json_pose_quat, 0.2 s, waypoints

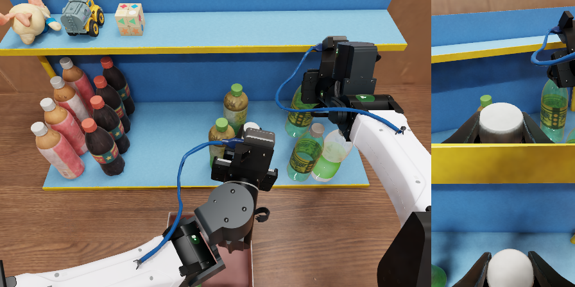R 528 -254 265, 86 2 -51, 2 -100 -1, 28. L 327 -83 325, 97 -22 5, -22 -97 -8, 29. Camera 24 -21 741, 56 0 -83, -2 -100 -1
{"right": {"position": [0.528, -0.254, 0.265], "rotation": [0.009, -0.869, -0.009, -0.494], "gripper": 0.028}, "left": {"position": [0.327, -0.083, 0.325], "rotation": [0.052, 0.682, -0.103, 0.722], "gripper": 0.029}}

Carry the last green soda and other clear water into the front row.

{"right": {"position": [0.513, -0.308, 0.288], "rotation": [0.009, -0.868, -0.012, -0.495], "gripper": 0.000}, "left": {"position": [0.314, -0.130, 0.351], "rotation": [0.036, 0.671, -0.045, 0.739], "gripper": 0.000}}
